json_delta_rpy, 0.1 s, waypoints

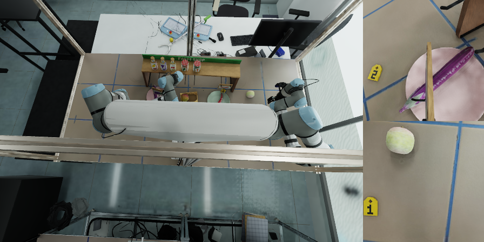R 354 -744 226, -5 3 -100, 10 -99 -4, 88. L 427 228 201, -4 50 -87, 87 -42 -28, 7. Camera -233 23 1540, 29 2 -96, 4 -100 -1

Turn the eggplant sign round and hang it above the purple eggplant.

{"left": {"position": {"x": 47.4, "y": 35.4, "z": 16.2}, "rotation": {"roll": 10.6, "pitch": -8.8, "yaw": 18.6}, "grip": 0.00}}
